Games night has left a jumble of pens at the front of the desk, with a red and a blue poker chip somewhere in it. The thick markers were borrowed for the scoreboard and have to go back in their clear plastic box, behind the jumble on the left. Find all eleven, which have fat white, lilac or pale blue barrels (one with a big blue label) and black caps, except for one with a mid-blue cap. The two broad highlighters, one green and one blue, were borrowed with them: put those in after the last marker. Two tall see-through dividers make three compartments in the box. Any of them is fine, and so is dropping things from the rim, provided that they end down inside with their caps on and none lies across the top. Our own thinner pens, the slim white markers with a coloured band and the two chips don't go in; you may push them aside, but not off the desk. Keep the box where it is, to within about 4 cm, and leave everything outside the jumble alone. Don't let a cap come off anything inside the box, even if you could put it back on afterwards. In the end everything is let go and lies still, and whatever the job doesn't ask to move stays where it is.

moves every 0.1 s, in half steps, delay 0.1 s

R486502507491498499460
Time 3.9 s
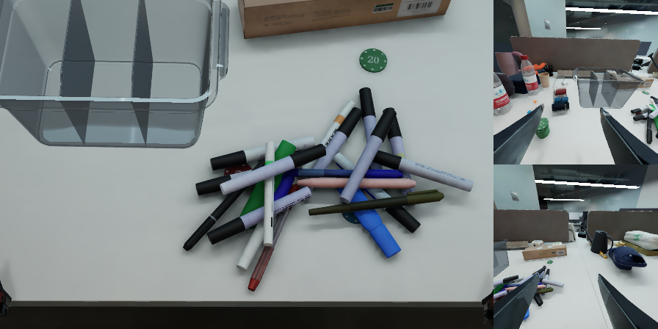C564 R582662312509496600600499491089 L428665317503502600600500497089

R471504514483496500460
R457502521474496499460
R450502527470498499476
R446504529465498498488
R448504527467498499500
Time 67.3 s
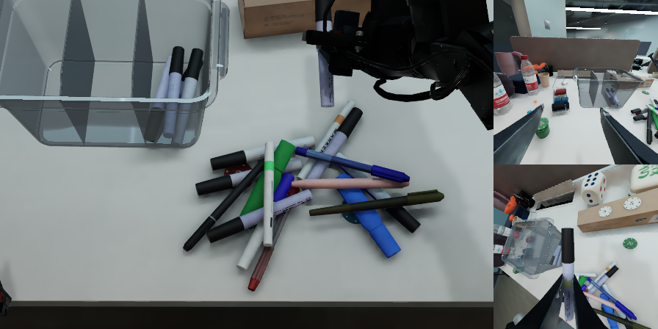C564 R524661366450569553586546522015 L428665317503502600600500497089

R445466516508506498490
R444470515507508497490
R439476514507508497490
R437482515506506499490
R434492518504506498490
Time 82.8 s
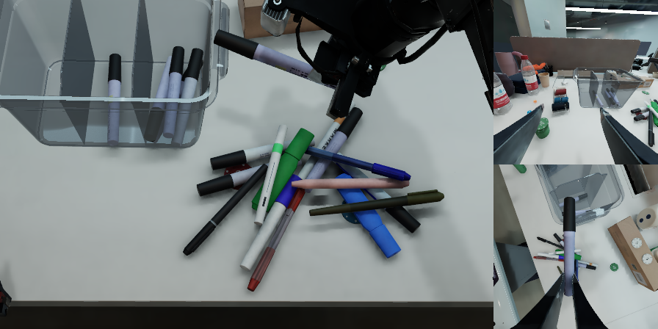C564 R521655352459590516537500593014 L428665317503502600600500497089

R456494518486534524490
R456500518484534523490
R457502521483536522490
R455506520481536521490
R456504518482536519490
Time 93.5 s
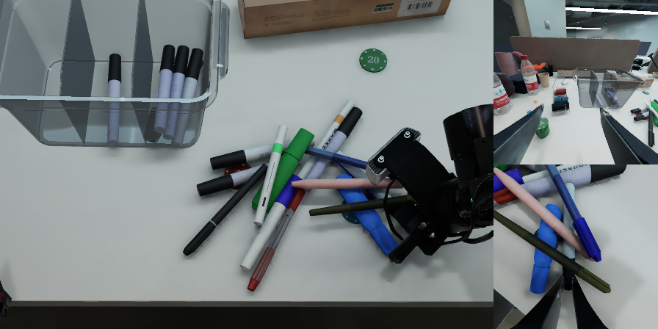C564 R555709333476594524572501569014 L428665317503502600600500497089

R507484493486500488490
R508478488483500486490
R510476485481500485490
R511476481480500484490
R516476477480500484490
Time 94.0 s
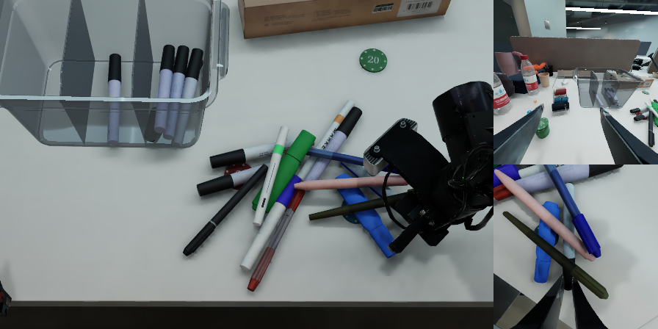C564 R557705333486598515572500569014 L428665317503502600600500497089

R518474474480500484490
R523478470483500486490
R525480466485500487490
R529482464488500489490
R531482461490500490490
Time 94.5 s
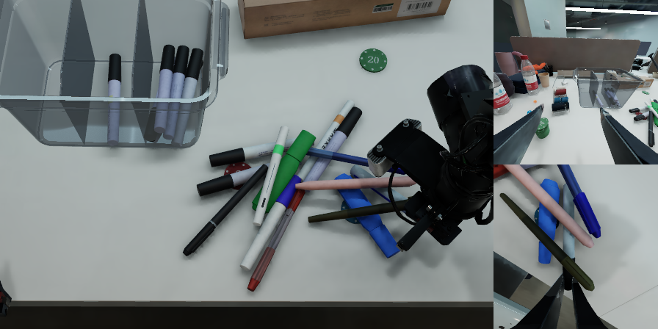C564 R560700328496600503573501569014 L428665317503502600600500497089

R530484463490500493490
R528484466490500493490
R528482466490498493490
R528480466490498493490
R525476466492498494490
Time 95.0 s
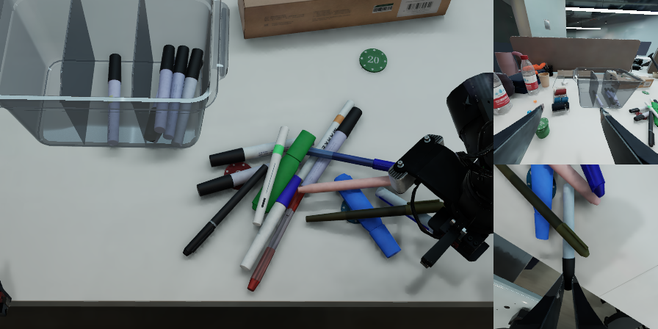C564 R567697321503600496573501568014 L428665317503502600600500497089

R523472470493498495490
R517464475
R514460480
R502452489499506504490
R495448494499512512490
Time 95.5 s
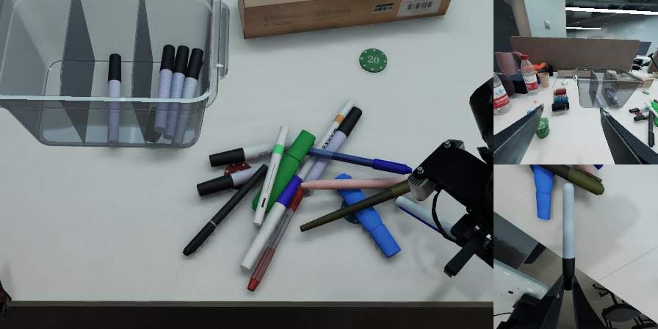C564 R571690317505600494573500568014 L428665317503502600600500497089

R482454498503522521490
R474460502502528528490
R469466506503530531490
R467470509505532532490
R466470508505532532490
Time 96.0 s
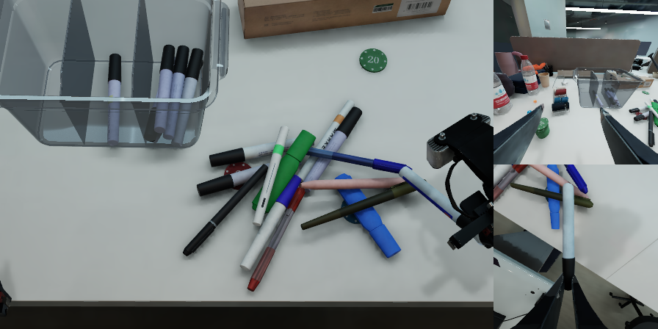C564 R568682318488599497583511554014 L428665317503502600600500497089

R465468512505532532490
R474478509504520522490
R485486504502510511490
R493492500
R496492499
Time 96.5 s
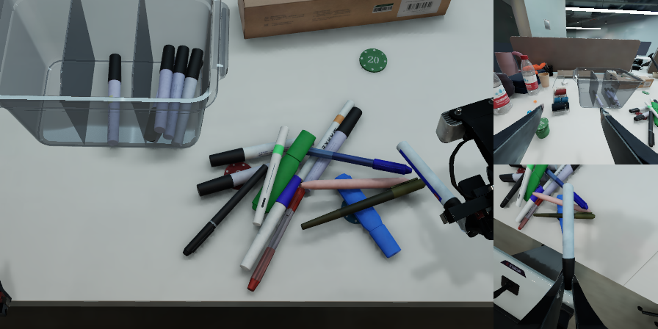C564 R563679320474597502589523540014 L428665317503502600600500497089

R496492499
R494492498
R497494498
R499496497
hold
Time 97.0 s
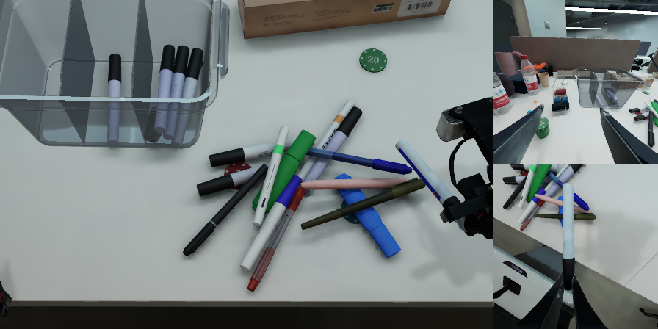C564 R563678320473596502589524540014 L428665317503502600600500497089

hold
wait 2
R482494509502504504490
R466486518502508508490
R446480529504512512490
R437480535503516514490
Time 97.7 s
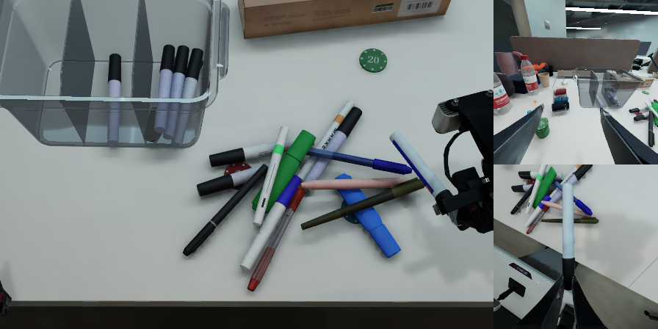C564 R559676322470595504589526537014 L428665317503502600600500497089

R434480537501518516490
R434478537501518516490
R435478535503518514490
R434478537504518515490
R435478538503520517490
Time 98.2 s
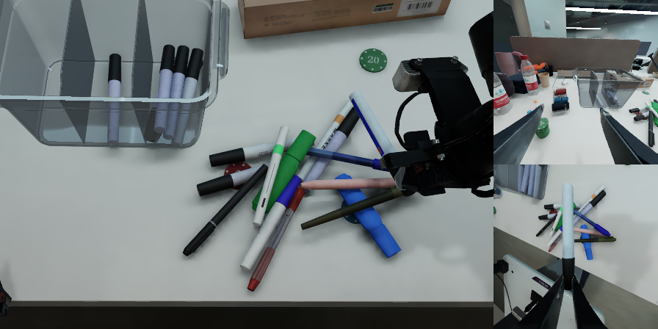C564 R544670329461591511589536527014 L428665317503502600600500497089

R436478541503520517490
R434478540501518516490
R433476541504518515490
R434476540504518515490
R433476541504518515490
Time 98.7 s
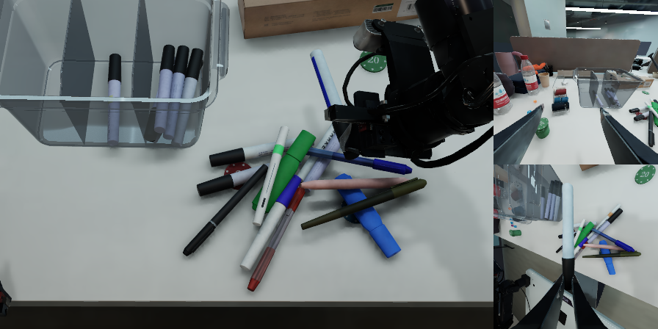C564 R529664337452586518588546516014 L428665317503502600600500497089

R433480541503518514490
R433482541504516512490
R434484544505516511490
R435486545506514509490
R434490544504512508490
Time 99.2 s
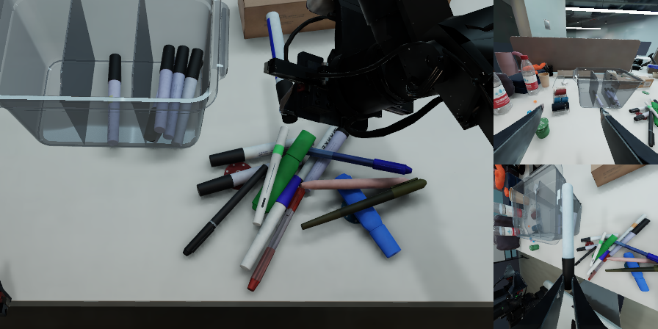C564 R513660345446580525584554507014 L428665317503502600600500497089

R434494544505510506490
R432500546504510505490
R434504544505508503490
R436512544505508503490
R442514538505508503490
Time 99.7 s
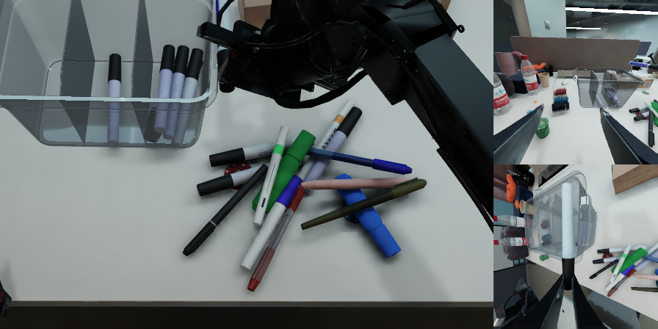C564 R497659353444578528581558502014 L428665317503502600600500497089

R459510532503506502490
R468508526503506502490
R473510522504506501490
R474512521504504501490
R475510519506504502490
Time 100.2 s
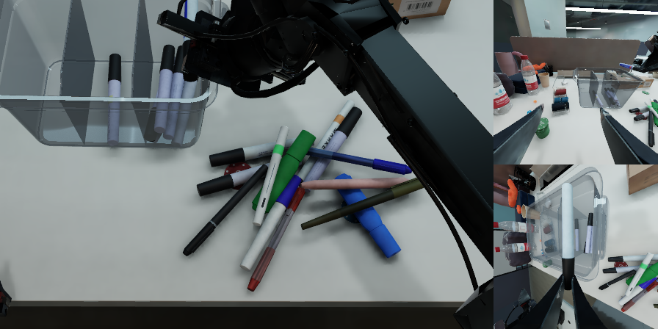C564 R489663358443577530580560500014 L428665317503502600600500497089

R482506519506504502490
R483504518506504502490
R487504515
R487504515
R485504514
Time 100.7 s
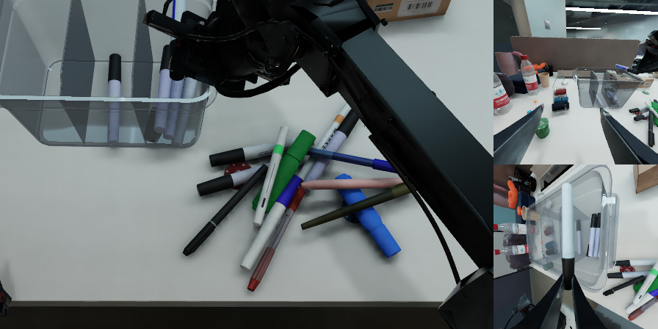C564 R485664360443576531580560499014 L428665317503502600600500497089

R485506514
R489504512504504501518
R493500510504504501518
R496498509504502501514
R497500508
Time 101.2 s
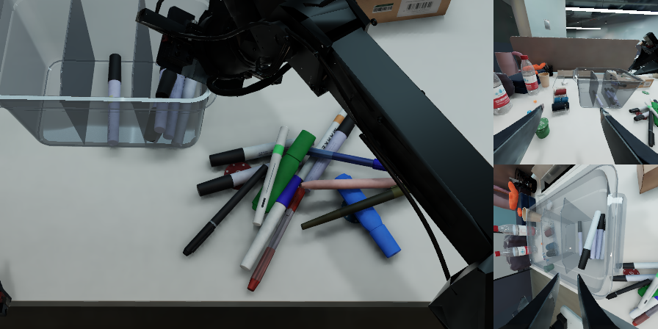C564 R484665361443576531579561498029 L428665317503502600600500497089

R497500508
R497500508
R497500508
R498500506
hold
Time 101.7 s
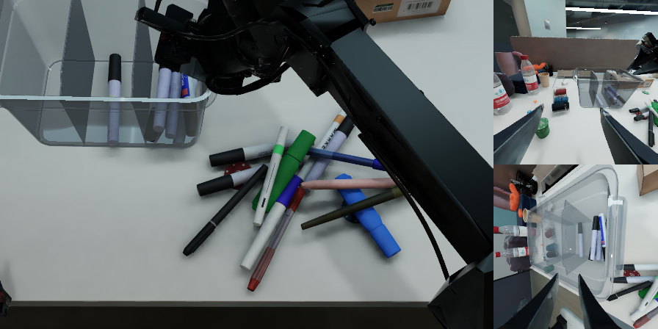C564 R483665362443575533579561499031 L428665317503502600600500497089

hold
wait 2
R513492499499502497500
R527484499
R548476497496506495496
R564468495495506494500
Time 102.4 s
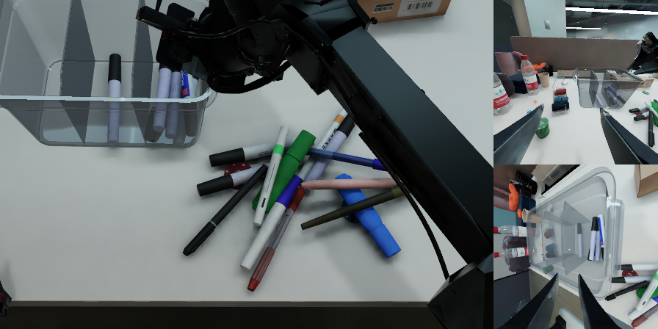C564 R485664362444576533580560499030 L428665317503502600600500497089

R574470495494508491500
R575480493492508490500
R572502491491512484500
R569520491489514480500
R564536491486518478500
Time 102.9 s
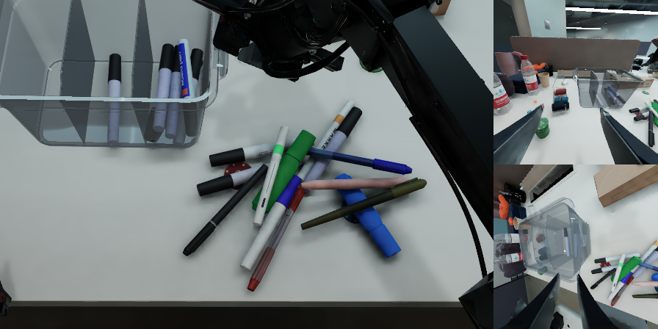C564 R501661362453582534584553490028 L428665317503502600600500497089

R563544492484520477500
R562546491483522476500
R561550493483522476500
R559556492481522475500
R559558492481522475500
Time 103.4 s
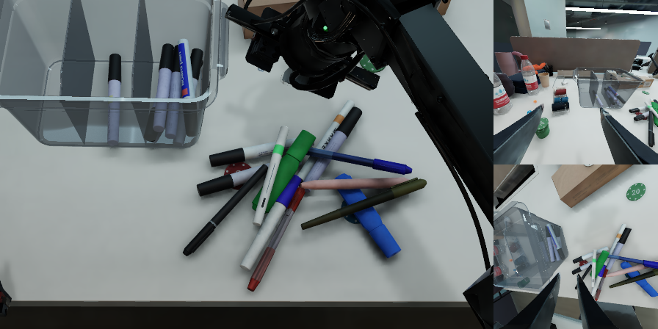C564 R513670361473591530590536473028 L428665317503502600600500497089

R560556490483522476500
R562554491484522474500
R559550492484522474500
R550546491486518478500
R542534492487516484500
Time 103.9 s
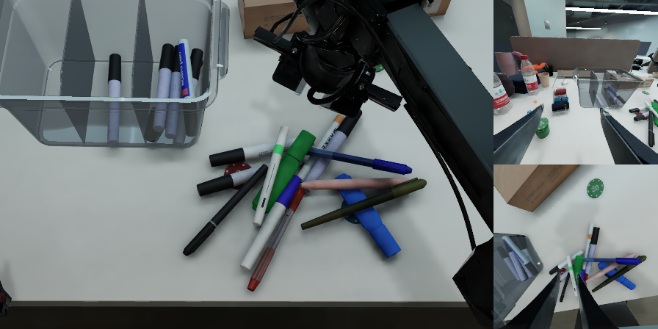C564 R525682361494597522589515457028 L428665317503502600600500497089

R529520493492510490500
R526518491492510490500
R524516493492510490500
R524518493492510490500
R523518491492508490500
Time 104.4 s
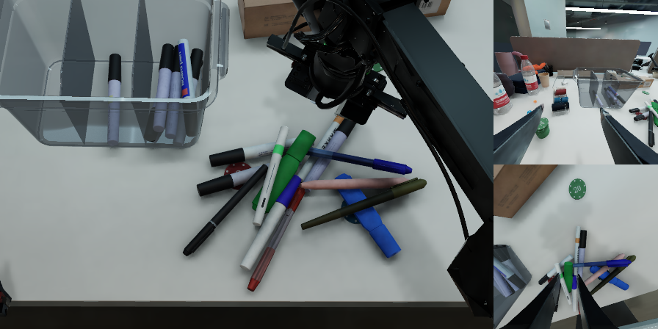C564 R530687361502598518587507451028 L428665317503502600600500497089

R523514491494508491500
R523514491492508490500
R523514491492508490500
R521512490493506493500
R516506491496504495500
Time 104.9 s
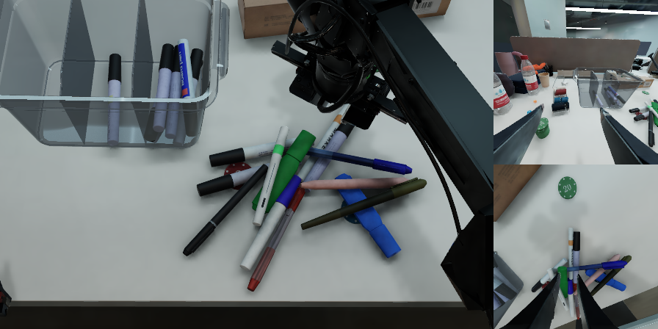C564 R532690360507599515585502448028 L428665317503502600600500497089

R513504492495504497500
R511500495
R509500494
R510502492
R508502491
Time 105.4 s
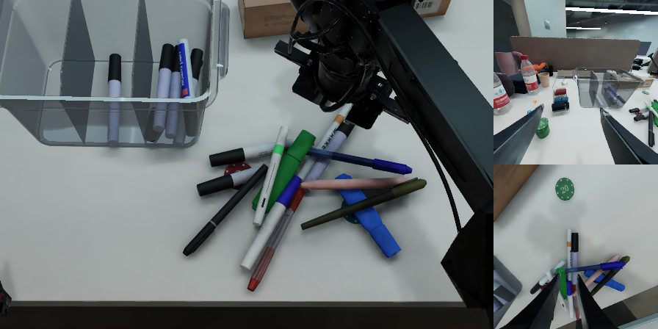C564 R533690360508599514585501447028 L428665317503502600600500497089

R507502493
R505502496
R504502498
hold
hold
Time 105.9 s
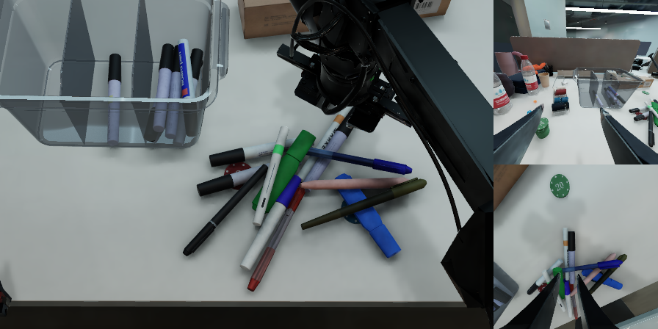C564 R534691359509599512584499446028 L428665317503502600600500497089

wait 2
R491498489503498499494
R480498476503498499494
R465496462
R454494454503496502500
R452496450
